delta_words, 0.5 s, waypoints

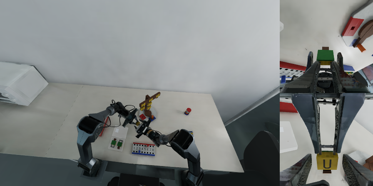R 6 850 370, -60 40 69, 61 -32 72, 57. L -14 823 375, 56 82 -10, 60 -32 73, 25. Camera 917, 2 78 63, 100 -2 0

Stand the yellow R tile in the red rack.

R right 29 up 23 near 26 cw 1 tipleft 1 open 1 L close 9
